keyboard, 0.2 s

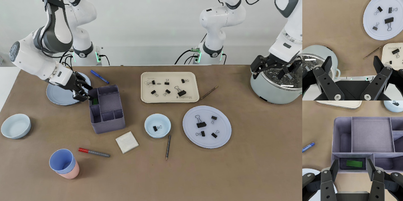R -260 764 582, 54 83 13, 24 -1 -97, 58. L 441 579 525, 3 100 7, -100 3 5, 88. Camera 886, 2 81 58, 100 -2 0

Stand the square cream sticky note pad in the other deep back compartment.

R> d9 r18 s19 q1
